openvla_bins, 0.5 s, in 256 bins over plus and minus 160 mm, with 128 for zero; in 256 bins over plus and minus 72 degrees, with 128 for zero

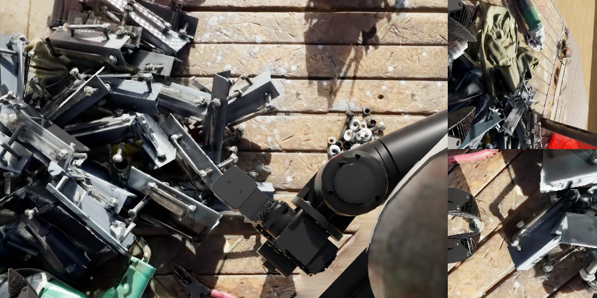R 92 159 986, 0 20 98, 66 -73 15, 20. L -326 173 801, -29 -62 73, 93 -37 6, 92. Camera 1018, 0 -20 -98

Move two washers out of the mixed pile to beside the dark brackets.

128 129 132 128 128 128 97 128 128 128 128 128 128 255
